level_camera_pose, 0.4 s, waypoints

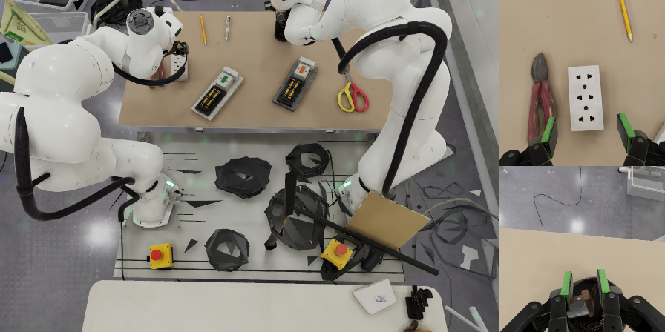R 118 868 1018, 7 75 66, 99 -15 7, 29. L -304 866 775, -3 88 47, 100 0 7, 70. Camera 987, -2 94 35, 100 2 0
R530717504507575566599485507029 L424717444497588547600500507070

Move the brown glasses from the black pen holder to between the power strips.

R529706507507575566599485507000
